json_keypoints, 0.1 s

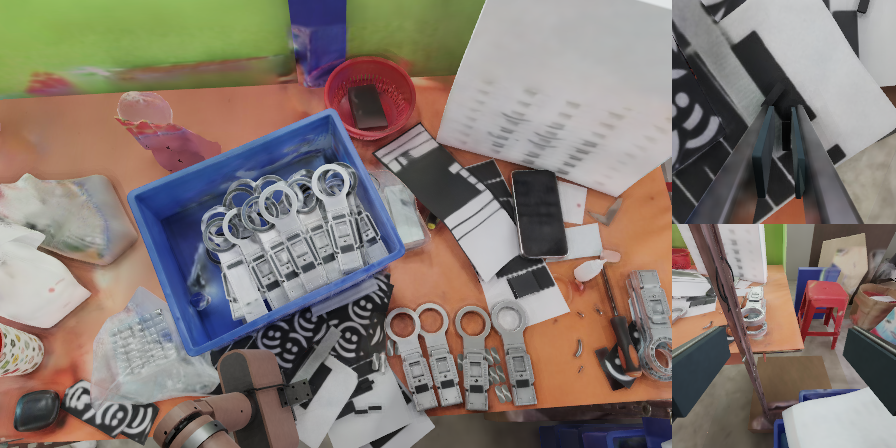R 369 -423 126, 93 0 -36, 0 -100 2, 78. L 470 210 15, 10 -34 -94, -94 -33 1, 11. Camera 470 145 848, 32 1 -95, 1 -100 0
{"right": {"points": [257.0, -422.6, 169.4, 369.0, -374.2, 125.5, 369.1, -472.2, 127.1]}, "left": {"points": [457.6, 250.4, 127.7, 455.4, 204.9, 15.6, 484.6, 215.0, 15.2]}}

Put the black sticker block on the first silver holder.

{"right": {"points": [256.4, -422.6, 171.6, 368.3, -374.2, 127.8, 368.4, -472.2, 129.4]}, "left": {"points": [457.1, 249.9, 126.0, 460.2, 206.9, 13.5, 479.1, 213.5, 13.3]}}
